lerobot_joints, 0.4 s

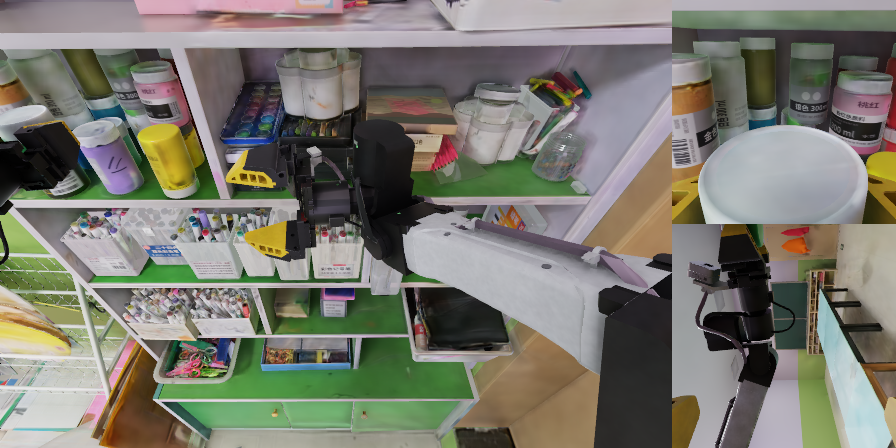R joints 28 111 84 25 -68 89, 371 126 361, -9 100 -1, -2 -1 -100, 94. L joints 29 86 66 24 23 -4, 450 413 430, 99 10 7, 10 -99 3, 59. Camera 72 8 617, 73 0 -69, 0 -100 -1
{"right_j1.pos": 27.5, "right_j2.pos": 111.5, "right_j3.pos": 84.4, "right_j4.pos": 24.7, "right_j5.pos": -67.8, "right_j6.pos": 89.1, "right_grip.pos": 100, "left_j1.pos": 28.8, "left_j2.pos": 85.5, "left_j3.pos": 65.7, "left_j4.pos": 24.5, "left_j5.pos": 23.3, "left_j6.pos": -3.9, "left_grip.pos": 63}

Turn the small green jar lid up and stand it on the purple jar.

{"right_j1.pos": 27.5, "right_j2.pos": 111.5, "right_j3.pos": 84.3, "right_j4.pos": 24.7, "right_j5.pos": -67.8, "right_j6.pos": 89.1, "right_grip.pos": 100, "left_j1.pos": 28.0, "left_j2.pos": 88.0, "left_j3.pos": 67.8, "left_j4.pos": 23.8, "left_j5.pos": 21.5, "left_j6.pos": -2.3, "left_grip.pos": 49}
